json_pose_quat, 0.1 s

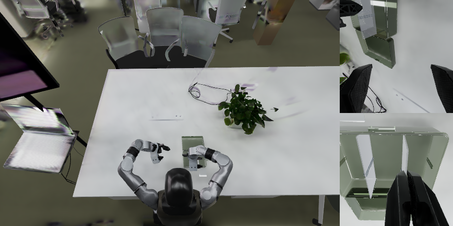R 265 -97 87, 7 0 -100, -1 100 0, 1. L 298 78 157, 12 -60 -79, 0 80 -61, 66. Camera -89 29 1192, 55 1 -83, 0 -100 -2
{"right": {"position": [0.265, -0.097, 0.087], "rotation": [0.036, -0.005, 0.999, 0.000], "gripper": 0.001}, "left": {"position": [0.298, 0.078, 0.157], "rotation": [0.060, -0.018, 0.945, -0.320], "gripper": 0.066}}

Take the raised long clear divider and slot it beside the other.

{"right": {"position": [0.265, -0.097, 0.080], "rotation": [0.033, -0.003, 0.999, -0.001], "gripper": 0.000}, "left": {"gripper": 0.067}}
